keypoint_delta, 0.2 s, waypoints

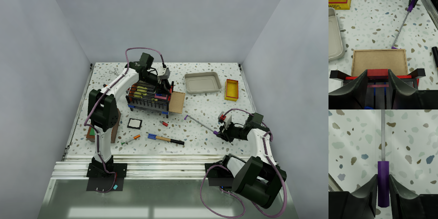R 302 799 294, -58 70 43, 62 3 78, 18. L 33 673 490, 91 36 -21, -22 0 -97, 30. Camera 860, 0 87 49, 100 0 0

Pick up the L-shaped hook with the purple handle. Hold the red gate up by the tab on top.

R533464534504495511479492484 L500500500507501529493501471
